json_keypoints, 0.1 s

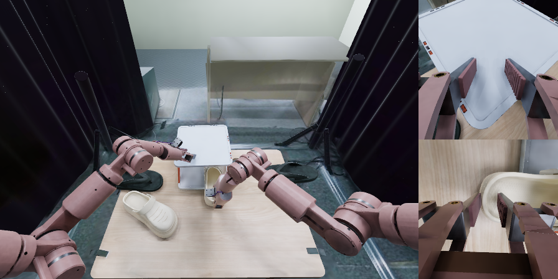R 493 -20 56, 31 15 -94, 95 2 32, 24. L 629 88 186, 57 -44 -69, -62 -79 -1, 41. Base. Camera 58 3 789, 74 0 -68, 0 -100 0
{"right": {"points": [455.8, -38.8, 168.6, 472.5, -20.5, 49.1, 514.5, -19.8, 63.2]}, "left": {"points": [560.5, 141.1, 269.0, 609.9, 64.1, 185.6, 647.5, 112.0, 185.9]}, "base": [0.0, 0.0, 0.000]}

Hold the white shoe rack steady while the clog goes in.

{"right": {"points": [462.5, -37.7, 168.7, 485.5, -18.3, 50.4, 526.8, -17.4, 66.9]}, "left": {"points": [561.0, 141.0, 268.9, 609.2, 64.7, 184.1, 646.4, 113.1, 183.7]}, "base": [-0.2, -0.1, -0.001]}
